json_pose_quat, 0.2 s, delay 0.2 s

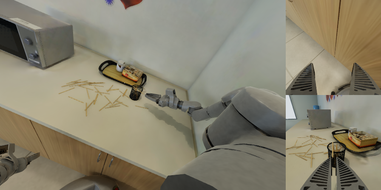R 539 -506 111, 82 42 -39, 46 -89 0, 13. L 455 224 -177, 53 -2 -85, -2 -100 1, 119. Base. Head -33 45. Camera 60 -10 640, 57 -54 -62, -45 -84 32
{"right": {"position": [0.539, -0.506, 0.111], "rotation": [0.130, -0.811, -0.195, -0.536], "gripper": 0.013}, "left": {"position": [0.455, 0.224, -0.177], "rotation": [0.010, 0.962, -0.008, 0.274], "gripper": 0.119}, "base": [0.000, 0.000, 0.000], "head": [-0.583, 0.792]}

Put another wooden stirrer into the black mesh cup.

{"right": {"position": [0.537, -0.502, 0.108], "rotation": [0.132, -0.811, -0.198, -0.535], "gripper": 0.015}, "left": {"rotation": [0.009, 0.962, -0.008, 0.274]}, "head": [-0.583, 0.791]}
